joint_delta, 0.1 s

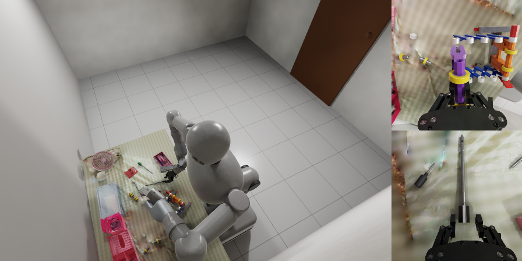R joints 20 63 -105 -105 76 -34 -53, 218 -311 22, 63 -12 -76, -19 -98 1, 32. L joints -103 13 114 -98 -133 57 30, 346 -20 274, 5 -10 -99, -89 -46 1, 15. Camera 327 463 1615, -26 -56 -79, -90 43 0

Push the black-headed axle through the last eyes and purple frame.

R503493503510506502506501 L500500500500500500500485
